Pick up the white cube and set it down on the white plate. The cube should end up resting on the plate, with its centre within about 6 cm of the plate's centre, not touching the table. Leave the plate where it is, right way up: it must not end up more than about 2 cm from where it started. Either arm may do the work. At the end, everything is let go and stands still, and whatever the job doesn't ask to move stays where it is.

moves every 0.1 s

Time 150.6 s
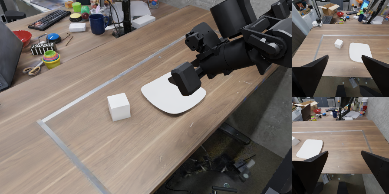C542 R605590461444564552569501573086 L520588372444564553568499573086

L491509504499502499500
L482518509498504499500
L471527514496507498500
L467532517495510497500
L464535517494512496500
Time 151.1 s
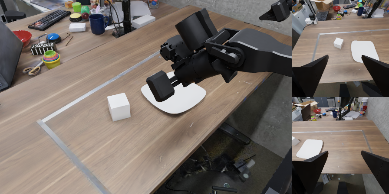C542 R605590461444564552569501573086 L510598376451568554574500567086

L464535519494513496500
L463535519493513496500
L464536519493514496500
L465536520493514496500
L465536521494513497500
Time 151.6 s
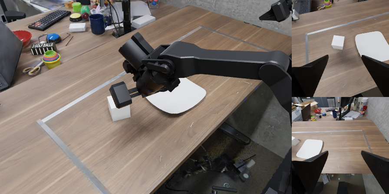C542 R605590461444564552569501573086 L490620387471579554589500546086

L469534520495511497500
L472532518495509497500
L479527515496507498500
L484522513498505499500
L492512508499503500500
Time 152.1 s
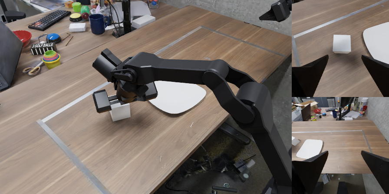C542 R605590461444564552569501573086 L479635394482584552594499535086

L497502503
hold
hold
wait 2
L494505508
L488510515500502500500
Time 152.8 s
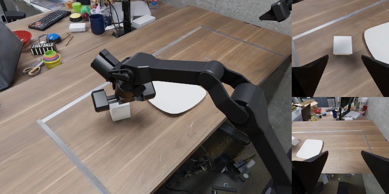C542 R605590461444564552569501573086 L477636396482583552594499534086

L488519519
L491526519
L494528518
L495527517
L496520514
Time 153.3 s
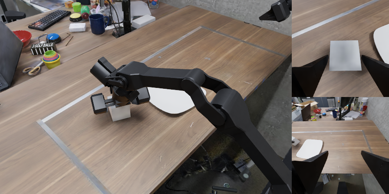C542 R605590461444564552569501573086 L474648404483584552595499532086

L496515510
L498507505
L499501502
hold
hold
hold
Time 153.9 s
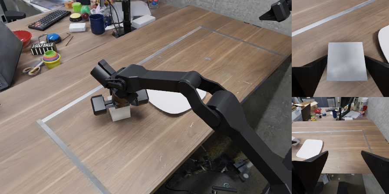C542 R605590461444564552569501573086 L473651407483584552595499532086

L500500500501500500460
L500500500501500500460
L501501500500500500475
L500500500500500500486
L500500499500500500486
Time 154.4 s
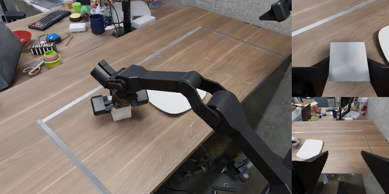C542 R605590461444564552569501573086 L473652407483583552595499532061

L500500500500500500486
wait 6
L501488501500499500490
L502478501500498500490
L512464506500496500490
L521457509500494500490
L537465517500494500490
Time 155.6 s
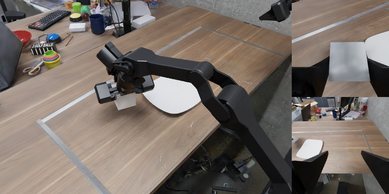C542 R605590461444564552569501573086 L479637410480584551593499538061

L547475521500494500490
L553489523500494500490
L554495524500494500490
L554501524500495500490
L554504524500496500490
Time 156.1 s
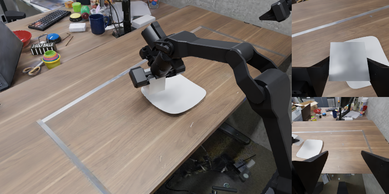C542 R605590461444564552569501573086 L503633421475584549589500546061

L552510523
L550517522
L538525517500502501490
L527530512500503500490
L513527505
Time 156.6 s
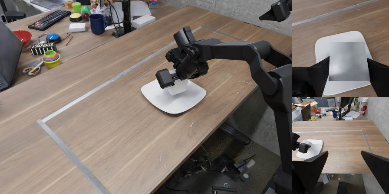C542 R605590461444564552569501573086 L525643431475583549589500545061

L506523502
L501515500
L500509500
L500506500
L500505500
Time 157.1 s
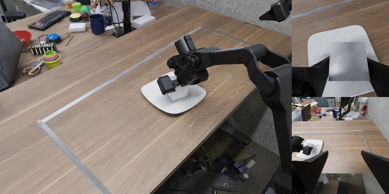C542 R605590461444564552569501573086 L526649431475583549590500544061

L499504499
L500502499
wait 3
L499502499
L499505500
L500506500
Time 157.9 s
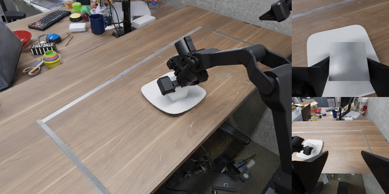C542 R605590461444564552569501573086 L526650431475583550590500544061

L500504499
L500500500
L500500500500500500490
hold
L500502499
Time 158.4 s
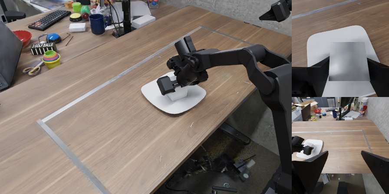C542 R605590461444564552569501573086 L525650432475583550590500544061

L500501500500500500526
L500501499500500500526
L500502499500500500520
hold
hold
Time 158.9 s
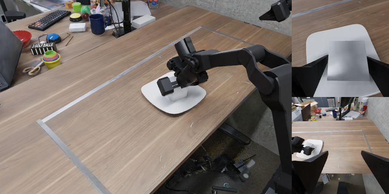C542 R605590461444564552569501573086 L526651431475583550590500544086

hold
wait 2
L503489495
L505479489
L509465483
L510457479
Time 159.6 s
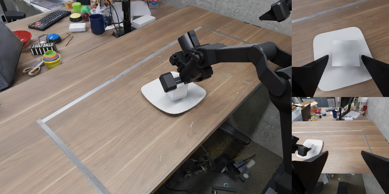C542 R605590461444564552569501573086 L528641427475583550590500544085

L510454480
L508456483
L506464488
L504470492
L502484496
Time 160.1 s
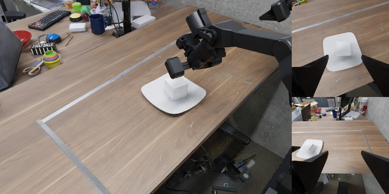C542 R605590461444564552569501573086 L531623420475583550590500544085

L501494499
hold
hold
hold
hold
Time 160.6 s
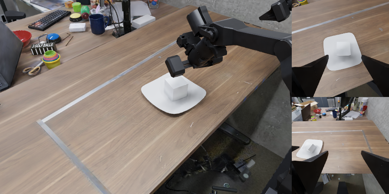C542 R605590461444564552569501573086 L531621420475583550590500544085

hold
hold
hold
hold
hold
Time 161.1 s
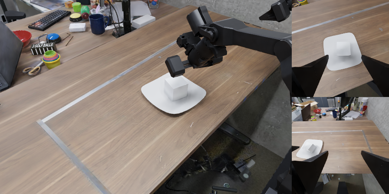C542 R605590461444564552569501573086 L531621420475583550590500544085

hold
hold
hold
hold
hold
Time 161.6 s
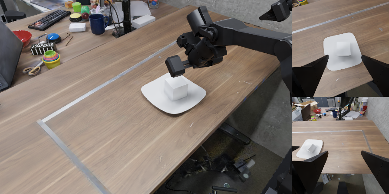C542 R605590461444564552569501573086 L531621420475583550590500544085

done
